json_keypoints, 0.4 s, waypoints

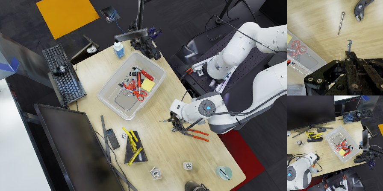R 499 51 194, 21 -21 -95, 47 88 -8, 6. Camera 719 84 1252, -18 -22 -96, -77 64 0
{"arm": {"points": [473.2, 76.1, 308.2, 492.7, 39.9, 194.7, 505.0, 62.8, 192.5]}}

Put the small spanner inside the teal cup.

{"arm": {"points": [429.4, 221.7, 279.6, 479.9, 205.7, 171.5, 481.2, 225.6, 171.0]}}
